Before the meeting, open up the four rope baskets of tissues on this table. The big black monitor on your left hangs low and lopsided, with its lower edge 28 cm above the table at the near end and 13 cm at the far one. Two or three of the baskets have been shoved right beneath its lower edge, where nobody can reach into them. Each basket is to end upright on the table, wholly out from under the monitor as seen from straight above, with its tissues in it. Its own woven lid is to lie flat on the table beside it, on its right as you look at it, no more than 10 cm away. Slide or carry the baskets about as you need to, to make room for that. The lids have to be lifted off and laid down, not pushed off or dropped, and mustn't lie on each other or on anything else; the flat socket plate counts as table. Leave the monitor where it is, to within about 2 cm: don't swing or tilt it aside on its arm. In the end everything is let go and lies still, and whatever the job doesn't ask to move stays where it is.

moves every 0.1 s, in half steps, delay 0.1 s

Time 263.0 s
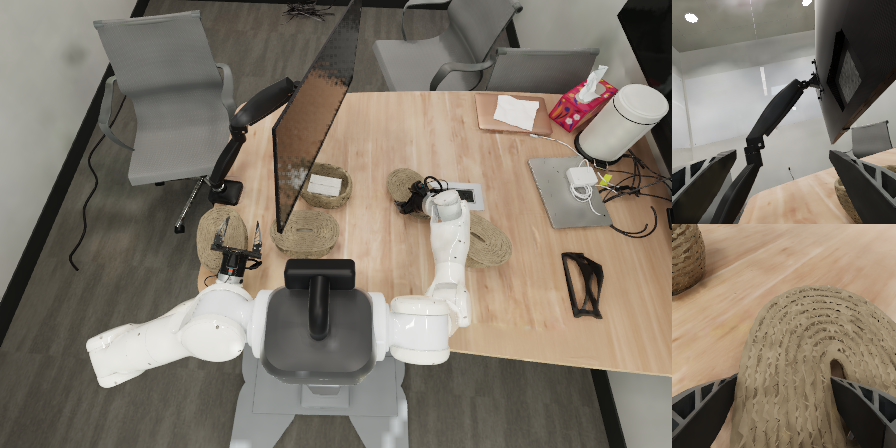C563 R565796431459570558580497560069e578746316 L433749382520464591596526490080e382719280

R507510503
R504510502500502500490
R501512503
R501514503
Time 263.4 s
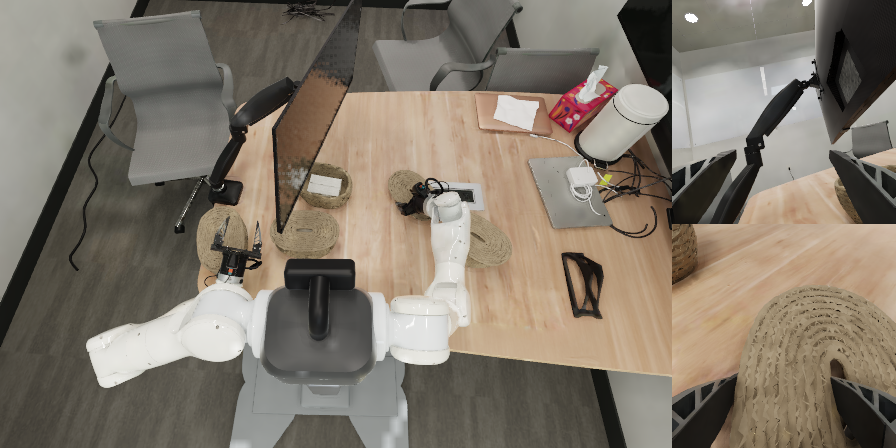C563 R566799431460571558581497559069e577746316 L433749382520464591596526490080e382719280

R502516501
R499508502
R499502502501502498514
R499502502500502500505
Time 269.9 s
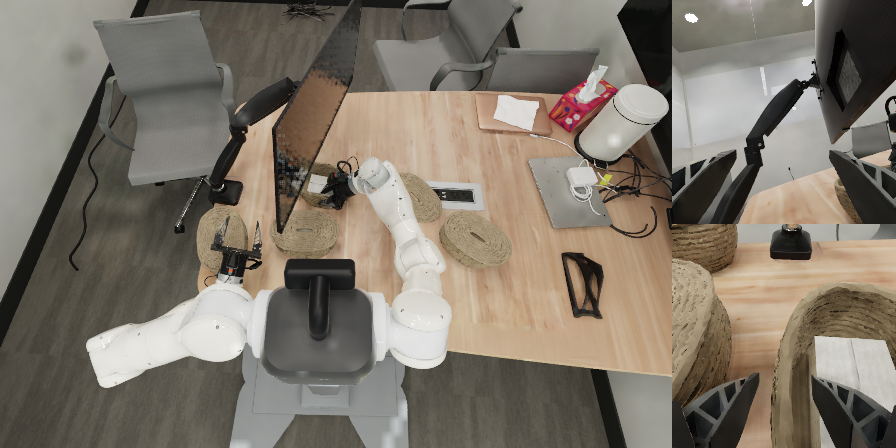C563 R489786423430571508511499599043e559734343 L433749382520464591596526490080e382719280

R499508497498500499460
R498502499500500500460
R500500500500500500472
R500500500500500500488
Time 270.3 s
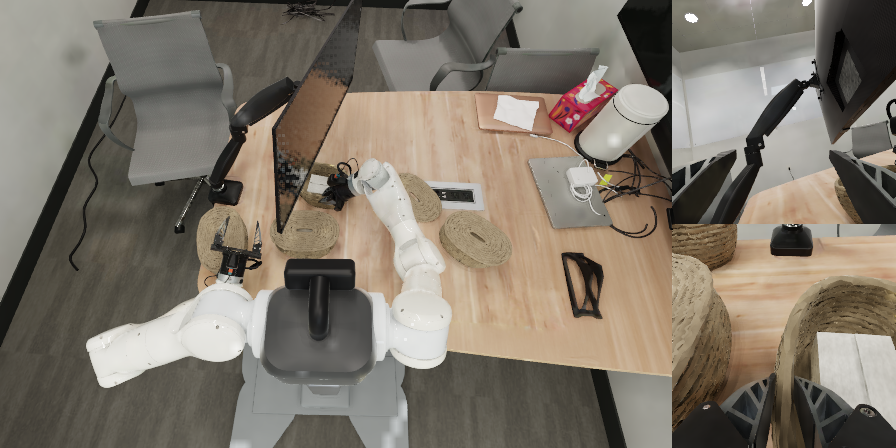C563 R489788422430571508511500599013e558735343 L433749382520464591596526490080e382719280

R499500502500500500488
R499500502500500500488
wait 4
R500486500
R503470499500504500490
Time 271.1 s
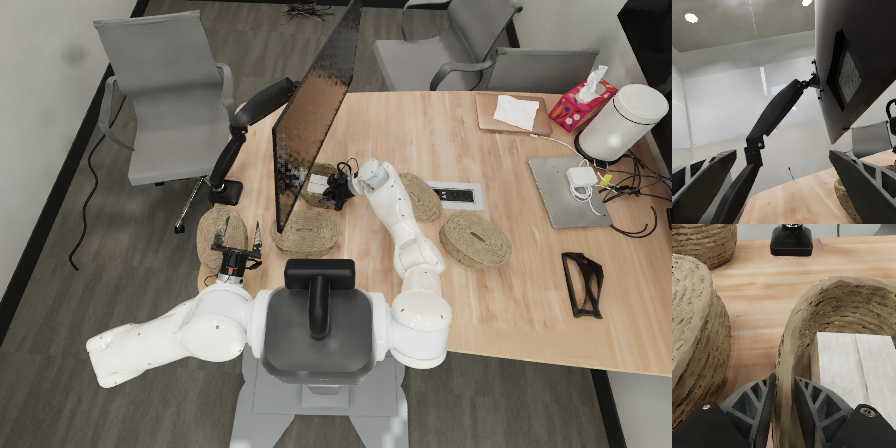C563 R489788422430571507511500599013e559735342 L433749382520464591596526490080e382719280

R521470498499518502490
R536478494500530504490
R543490491498534504490
R537490490501532503490
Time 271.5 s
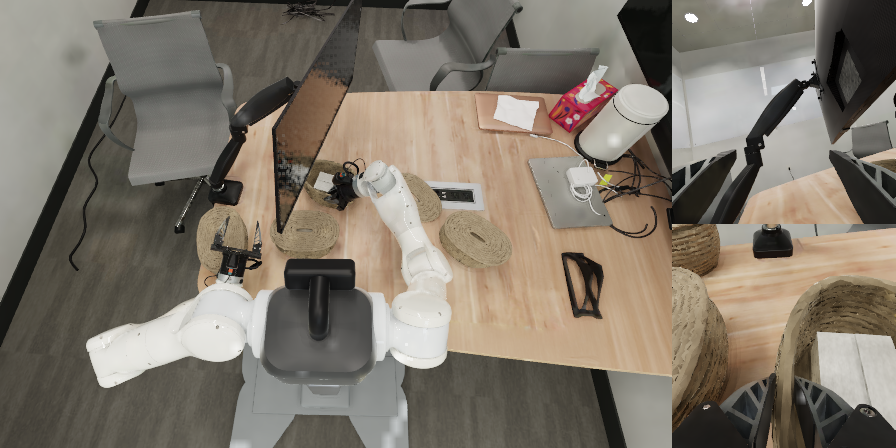C563 R494784422432571517526502596013e564739337 L433749382520464591596526490080e382719280

R536490492501534503490
R537492490499536502490
R537492490502534501490
R536492492503532499490
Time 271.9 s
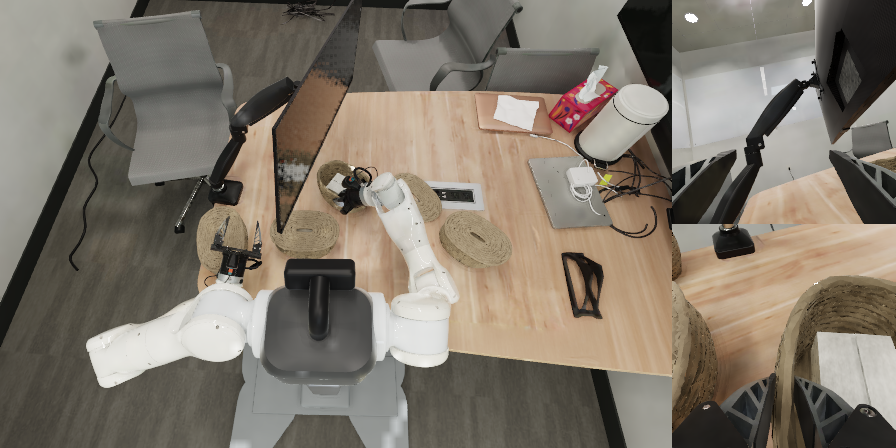C563 R503784421438571534550502587013e569745326 L433749382520464591596526490080e382719280

R522494495502520501490
R519498497502516501490
R521502496502518501490
R522504495502518501490
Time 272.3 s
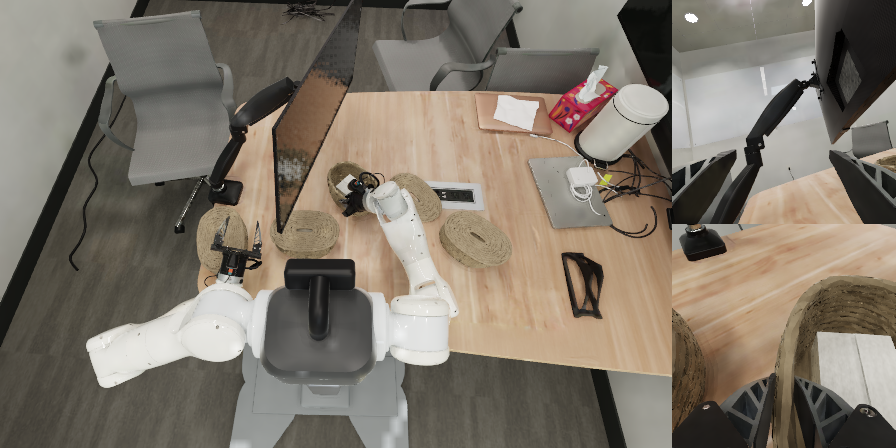C563 R508784420445571544563501577013e569749319 L433749382520464591596526490080e382719280

R515502496503514499490
R507504499501508498490
R500508500
R501510503502502501490
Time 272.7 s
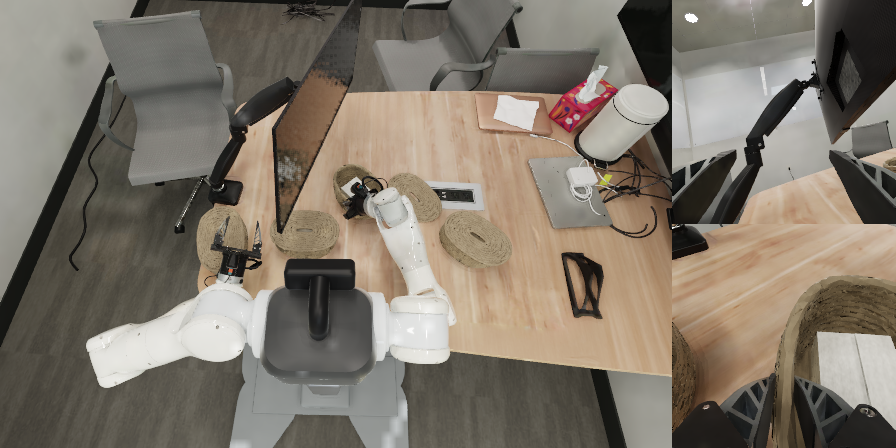C563 R511786419449571549569500572013e568752314 L433749382520464591596526490080e382719280

R502514501502504501490
R502510501
R502504501500502500518
R502500501500500500518
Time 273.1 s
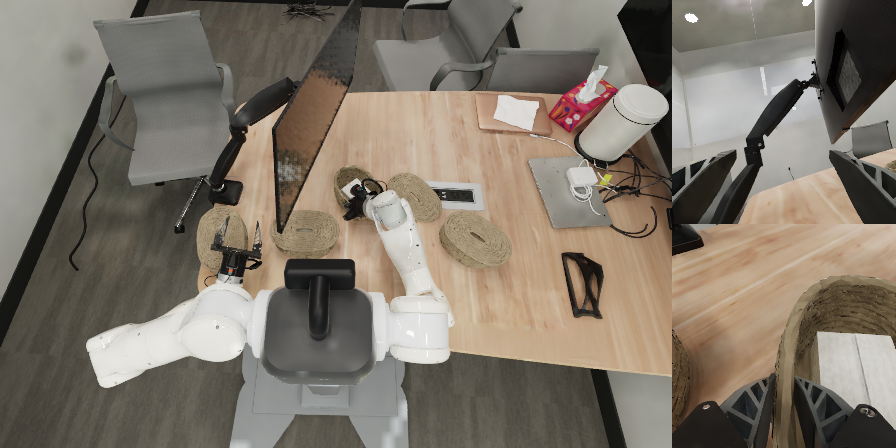C563 R511788419450571550571500571014e567753313 L433749382520464591596526490080e382719280

R502500501500500500515
hold
hold
hold
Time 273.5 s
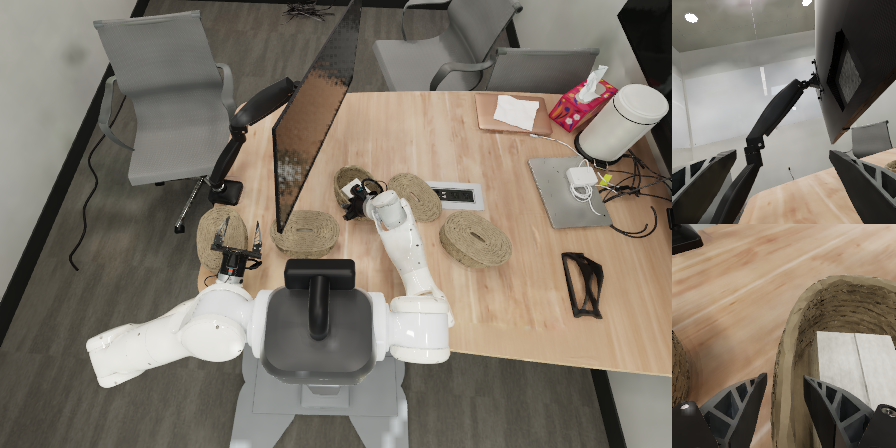C563 R511788419450571550571500571030e567752313 L433749382520464591596526490080e382719280

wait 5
R500484500
R500468500
R497448501
R498440499
R485446485501492503540
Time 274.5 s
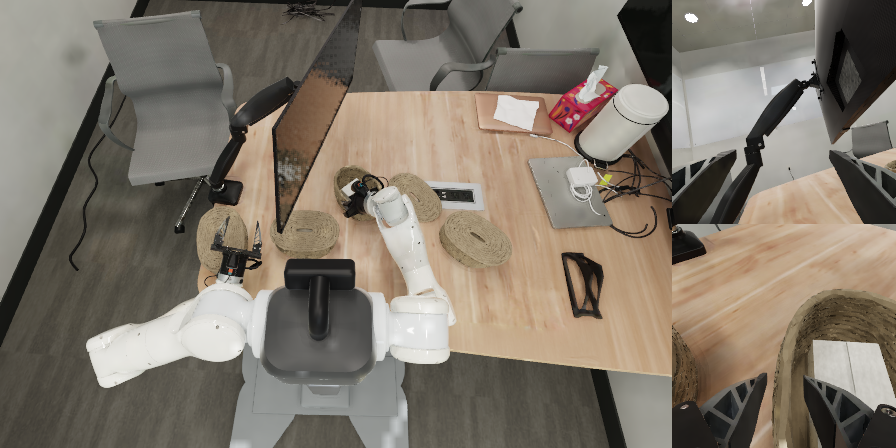C563 R511781419450571550571500571030e568751315 L433749382520464591596526490080e382719280

R472458470499484502540
R461472456499478502536
R456478452499474502517
R453488448500472500507
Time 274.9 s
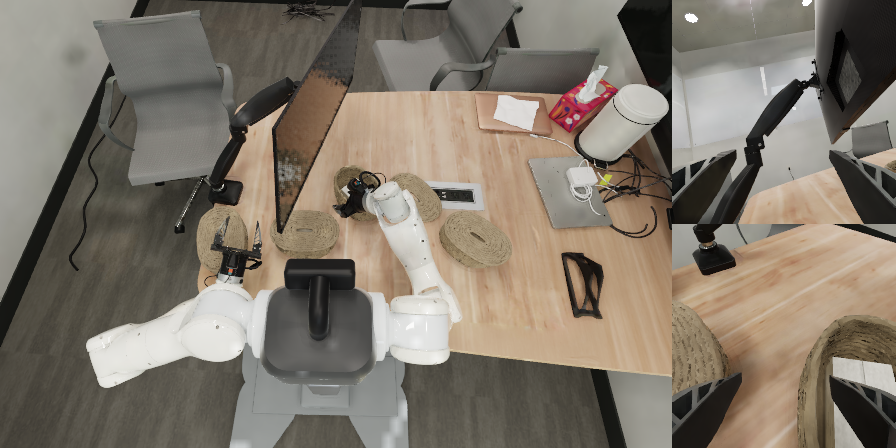C563 R506773412444571543562502579075e572749316 L433749382520464591596526490080e382719280

R455490449502472501500
R454496446499470502500
R456498447500470500500
R453500448502470501500
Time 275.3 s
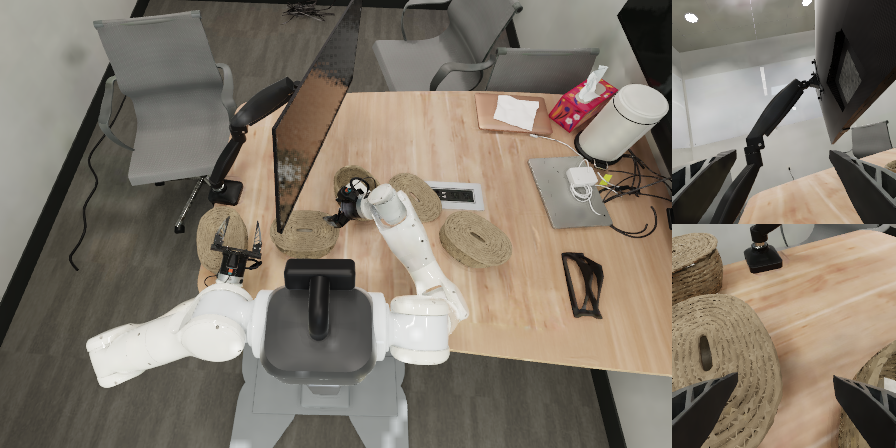C563 R497772402435570530545502590079e575747317 L433749382520464591596526490080e382719280

R454502446502468501500
R454504446501470498500
R456504447501472498500
R471502467500482500500
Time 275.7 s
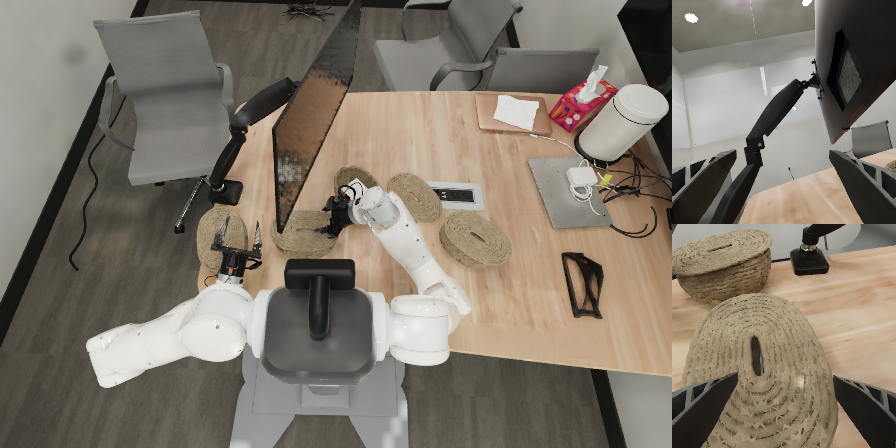C563 R488772391430570517524501597079e576746319 L433749382520464591596526490080e382719280

R477502474501486498500e488506501
R474504471501486498500e488506501
R469502466500486500500
R480502476500490500500
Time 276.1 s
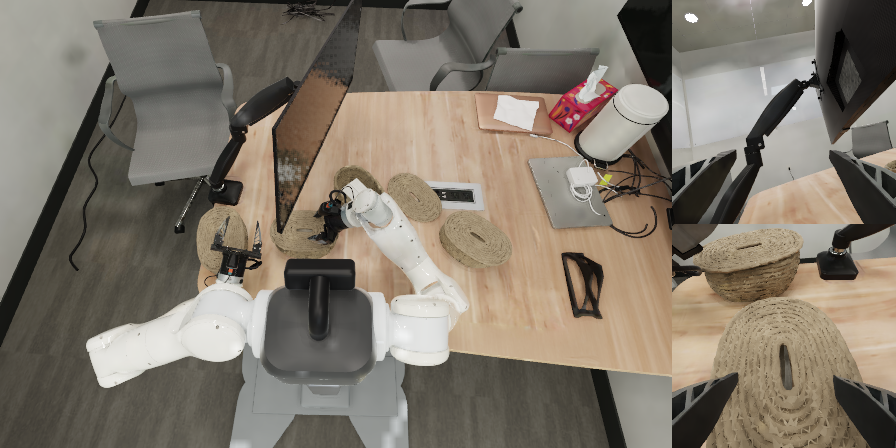C563 R483773386430571509514501599079e574746320 L433749382520464591596526490080e382719280

R484500482502492501500
R484502482502492501500
R484502482500494500500
R486502483500494500500
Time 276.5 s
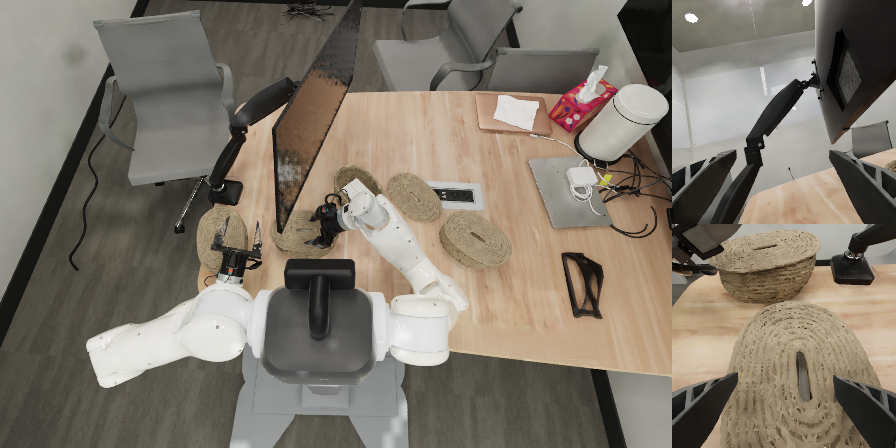C563 R480773382429570506509500600079e574746320 L433749382520464591596526490080e382719280

R487502485
R487502485500496500500
R487502485500494500500
R490502489
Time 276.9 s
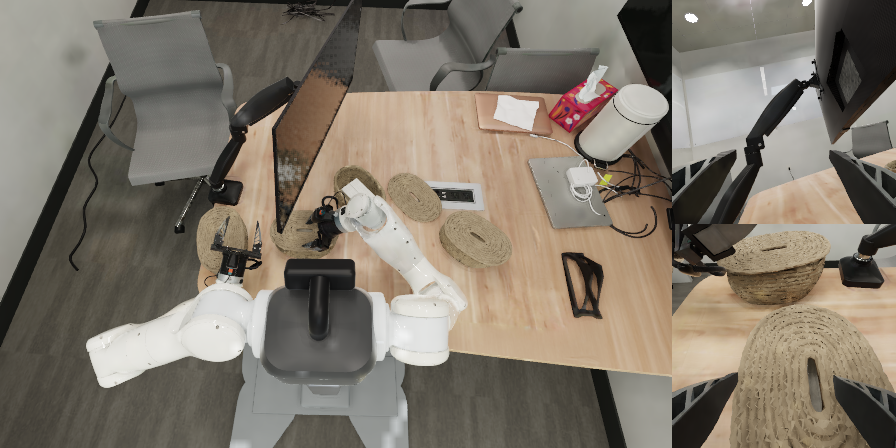C563 R478773380429570504506500600079e574747320 L433749382520464591596526490080e382719280

R494500495
R497502497
R497502497
R497502497
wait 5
R486510496
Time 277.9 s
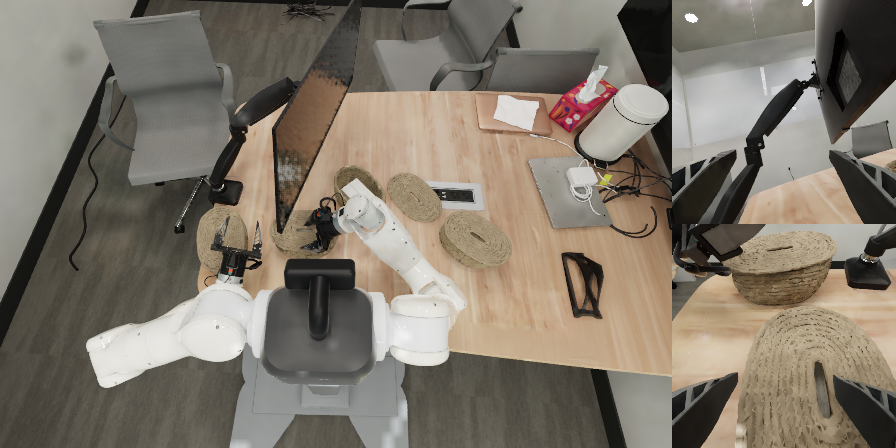C563 R477773379429570503504500600079e573747320 L433749382520464591596526490080e382719280

R477516492
R478518490
R491520496
R498522499
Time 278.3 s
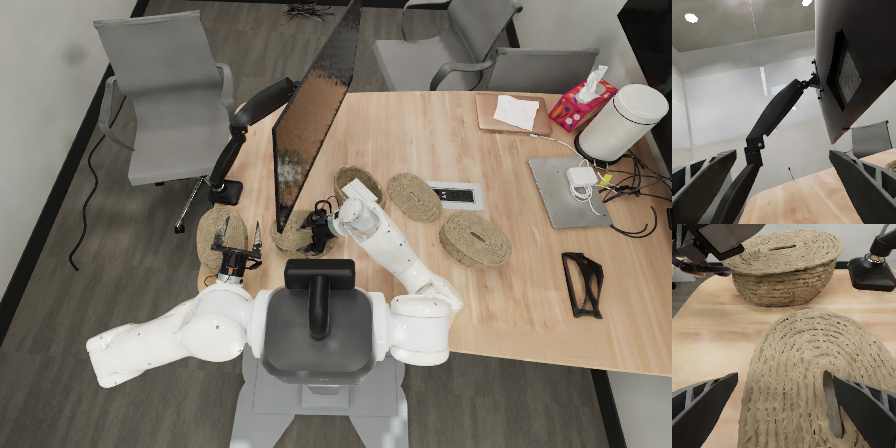C563 R473776377429570503504500600079e571748320 L433749382520464591596526490080e382719280

R502520501
R502512501
R500512500
R500516500
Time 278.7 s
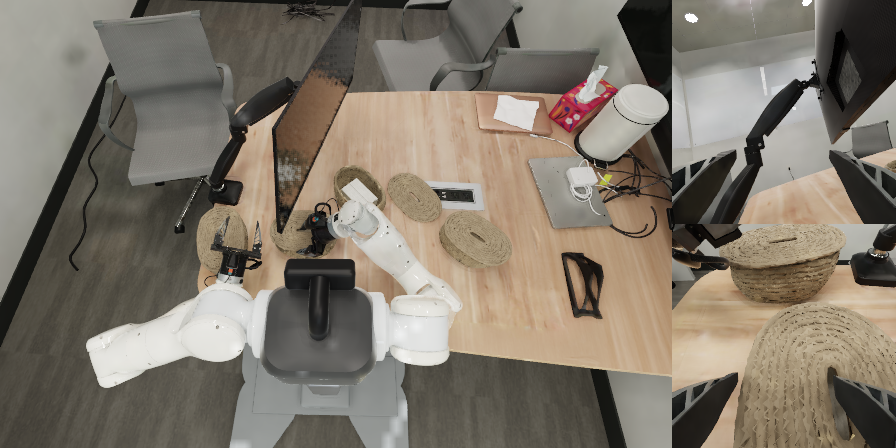C563 R473779377429570503504500600079e571749319 L433749382520464591596526490080e382719280

R500518500
R502512501
R502506501499500497477
R502502501501500498477
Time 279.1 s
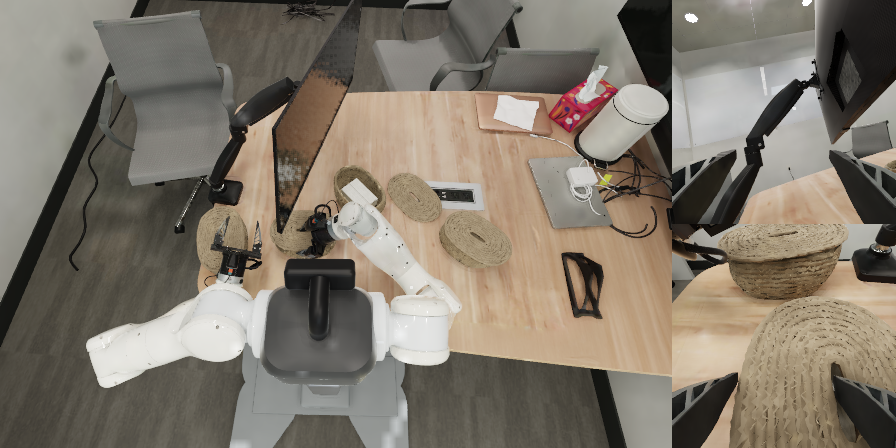C563 R473781377429570503504500600075e570749318 L433749382520464591596526490080e382719280

R502500501500500500486
R502500501500500500487
R502500501500502500487
hold
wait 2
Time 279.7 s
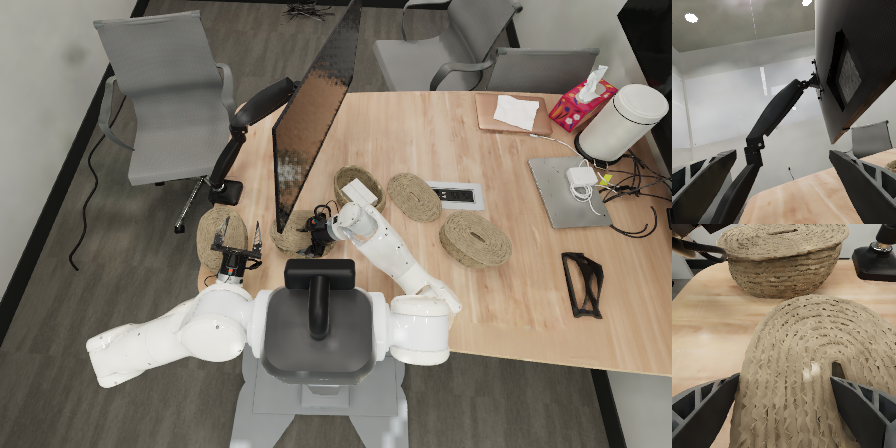C563 R473782377429571503505500600070e571749318 L433749382520464591596526490080e382719280

hold
R500482500
R500466500
R516460498503502503490
R536468494503504503490
R555484485503508503490
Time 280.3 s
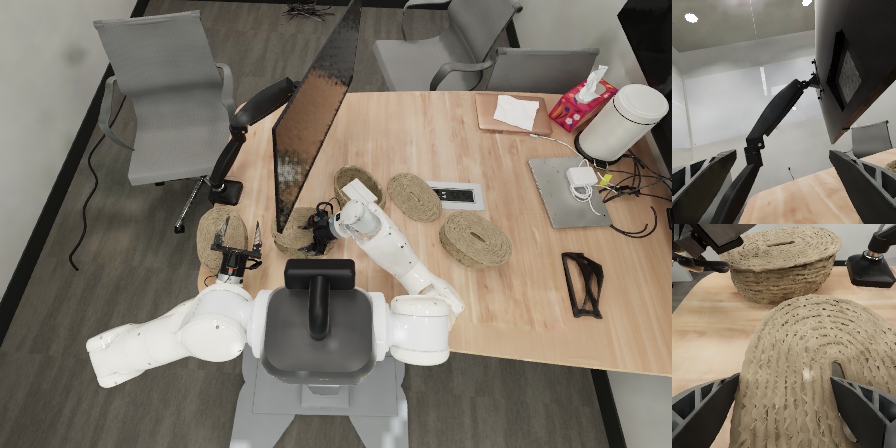C563 R476776377429570505506499600070e573748317 L433749382520464591596526490080e382719280

R563490482504510506490
R567496482504512506490
R567498482504512506490
R567500482502512505490
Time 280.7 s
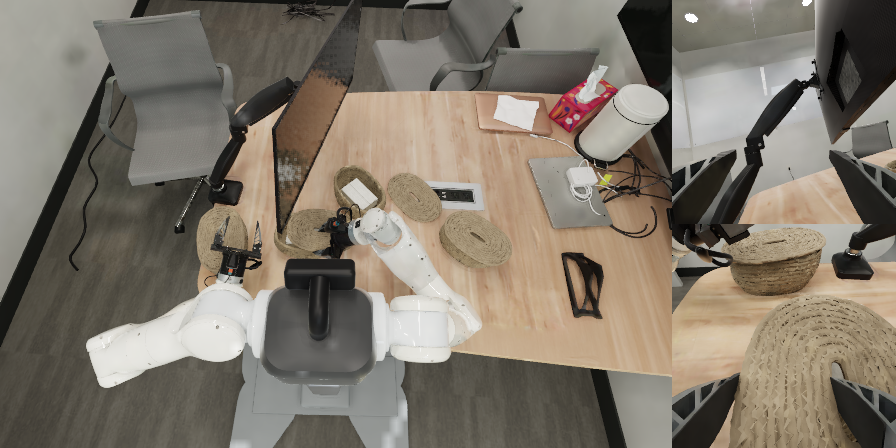C563 R489774374427567512514497599070e582747306 L433749382520464591596526490080e382719280

R567502482502514505490
R567502482503516503490
R568504480501516503490
R567506482501516503490
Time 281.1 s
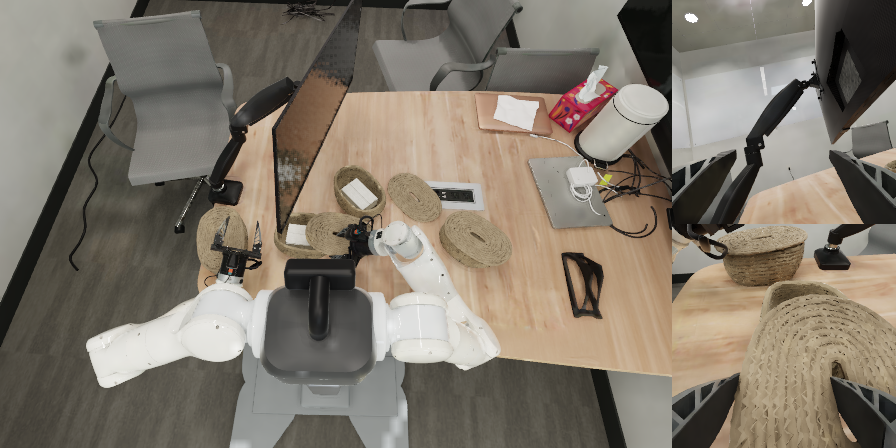C563 R503775371427565521524496597070e590744291 L433749382520464591596526490080e382719280

R569508483501516503490
R570510481501516503490
R569512483499516502490e502480428
R567516482497516501490e495482432
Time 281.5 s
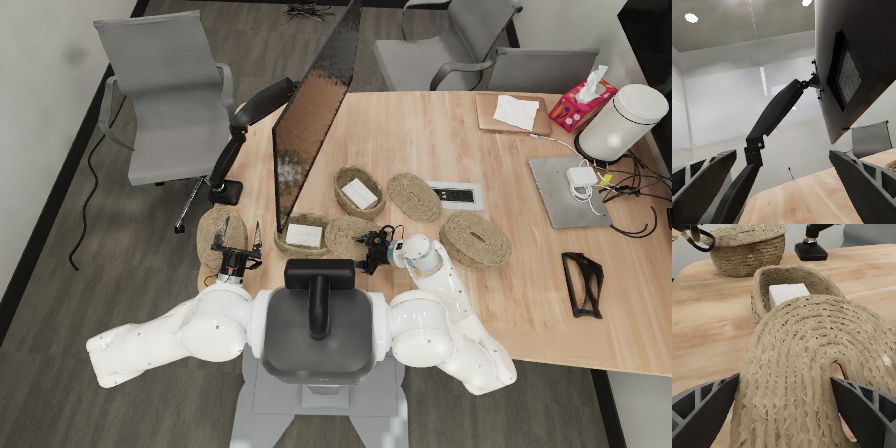C563 R517777367428563529535496594070e593739276 L433749382520464591596526490080e382719280

R567516482499516502490
R567518482497518501490
R567522482496518500490
R566524484496516498490
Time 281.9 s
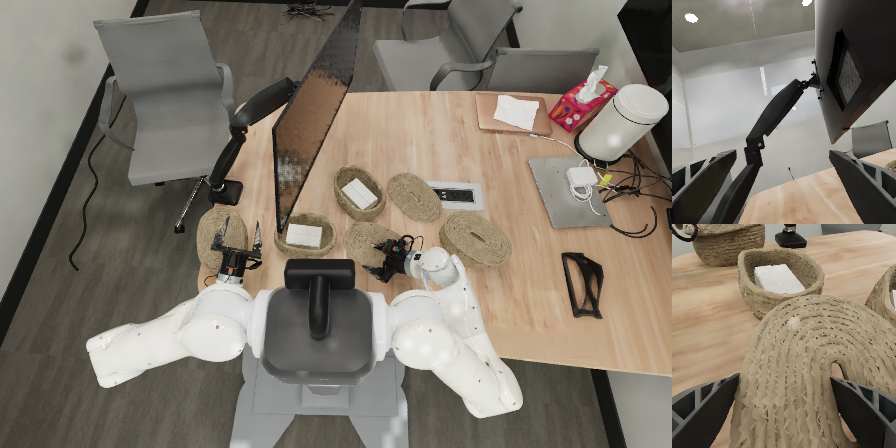C563 R531780364432563537546498589070e592735264 L433749382520464591596526490080e382719280

R568526485496516498490
R566526484496516498490
R567528482496516498490
R565530481496514498490
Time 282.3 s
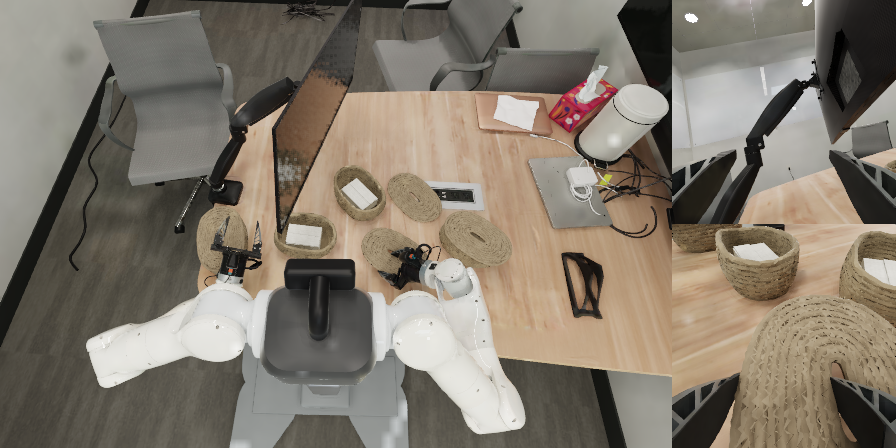C563 R545785361437565543555499583070e590731256 L433749382520464591596526490080e382719280

R565532481495514498490
R565532483495514496490
R558530484495512496490
R537522490497508497490
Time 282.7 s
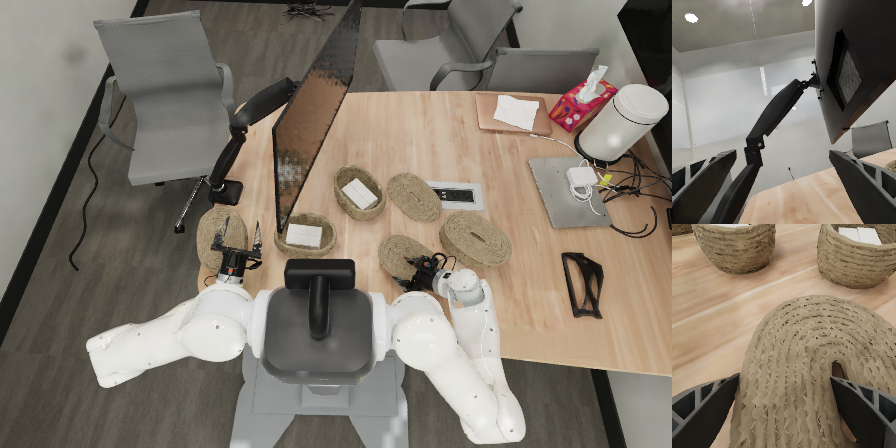C563 R557791357443568546563500578070e589729251 L433749382520464591596526490080e382719280

R529520493497506497490
R527522493
R527522494498506499490
R520520494
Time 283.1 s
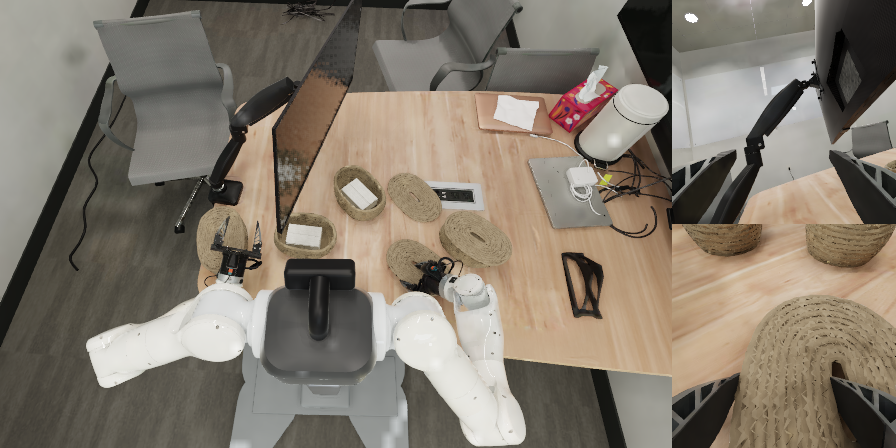C563 R564795356446570547566500575070e588729250 L433749382520464591596526490080e382719280

R513514495498504499490
R508512497
R503514499
R500516500
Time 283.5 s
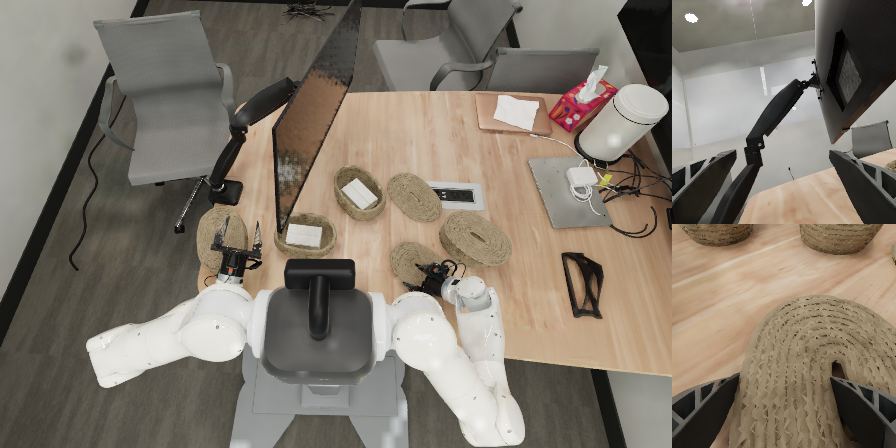C563 R566798355448571548567500574070e588729250 L433749382520464591596526490080e382719280

R499516502
R500516500
R498512499
R497506501500500500514
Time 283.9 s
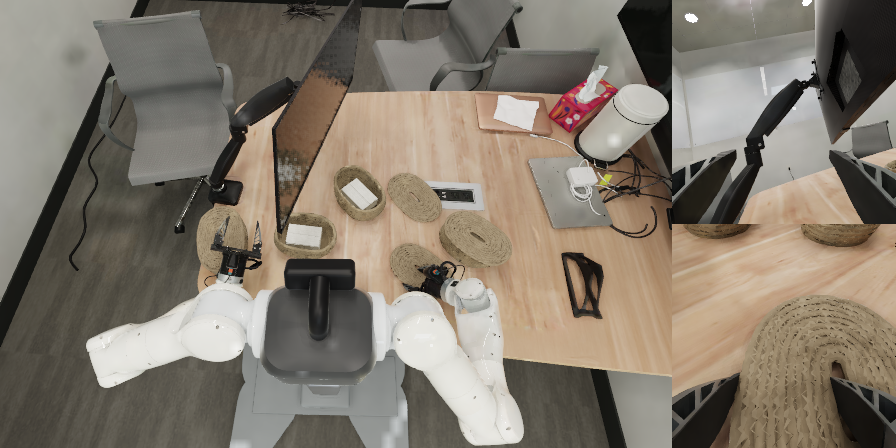C563 R567801355448571548567500574070e588730251 L433749382520464591596526490080e382719280

R499500502501500498505
hold
hold
hold
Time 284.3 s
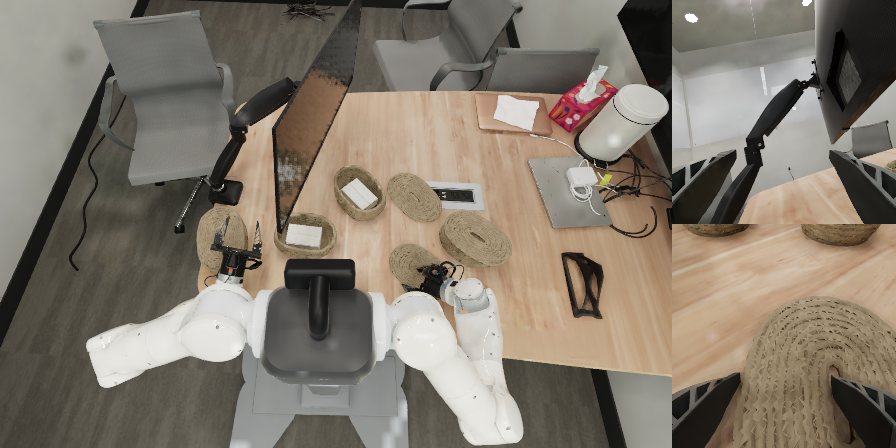C563 R566801355448571548567500574075e588730251 L433749382520464591596526490080e382719280

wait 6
R500484500
R500468500
R482460510499498502500
R467460520499494502500
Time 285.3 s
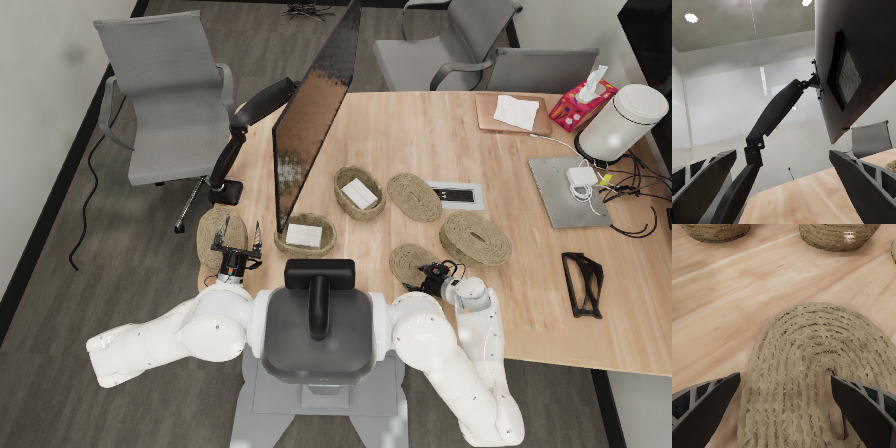C563 R566798355448571548568500574075e588729250 L433749382520464591596526490080e382719280

R451462531499492502468
R443470534499490502468
R440472537501490503480
R440474537499490502500
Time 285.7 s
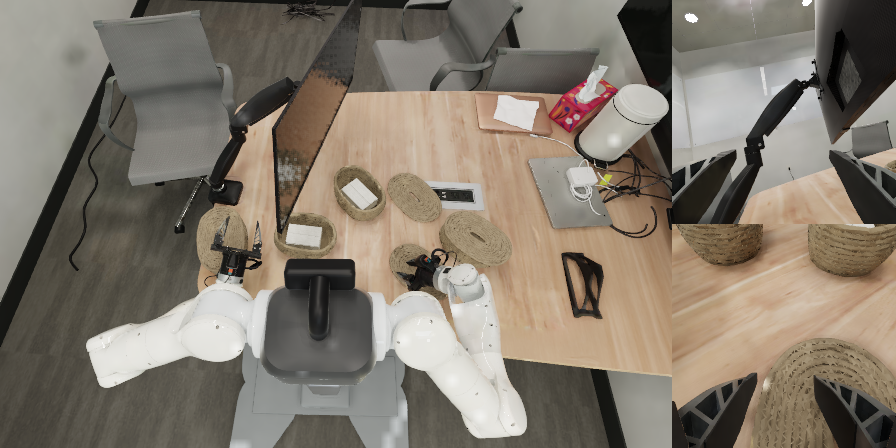C563 R557791361446571544564502577045e591731255 L433749382520464591596526490080e382719280

R440474537499490502500
R440474537502488501500
R441476535502488501500
R442476536500488500500
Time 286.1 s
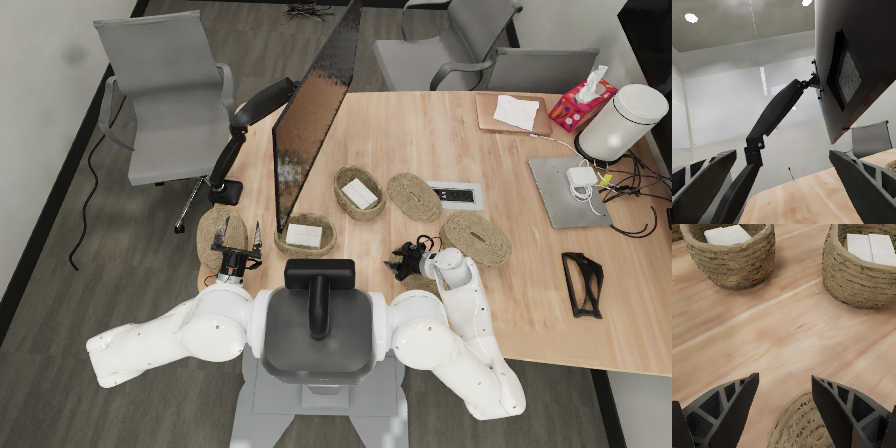C563 R545787368442571540559503581043e593734265 L433749382520464591596526490080e382719280

R442476537500488500500
R442478537499488502500
R441480535499488502500
R442482536500488500500
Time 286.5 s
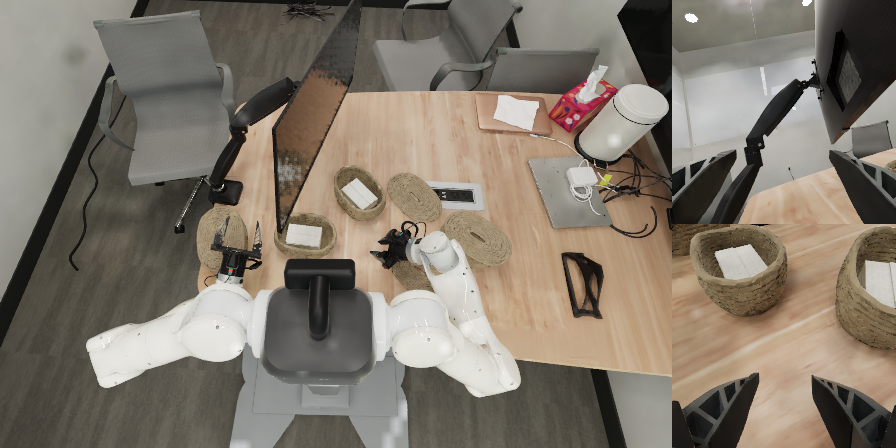C563 R534782375439571535553503585043e595738277 L433749382520464591596526490080e382719280

R442482536502486501500
R442482536502486501500
R442484536500488500500
R440486537500488500500
